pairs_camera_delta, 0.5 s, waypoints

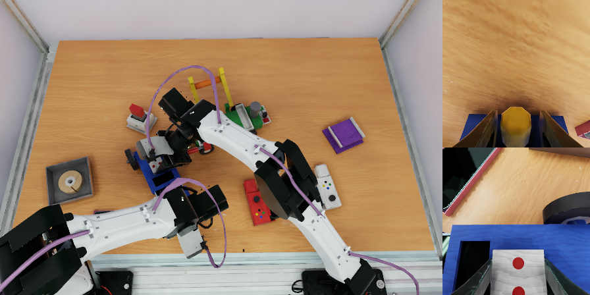R -173 48 859, -64 59 49, -47 -81 35, 36. L -106 179 833, -14 17 98, -88 43 -20, 33. Camera 863, 1 -40 -92

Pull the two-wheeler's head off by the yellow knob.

R: rotation rx=-0.1 ry=+0.1 rz=+0.1 grip=-15 | L: position x=+2 y=-2 z=-1 rotation rx=+0.5 ry=+0.3 rz=-0.1 grip=-12
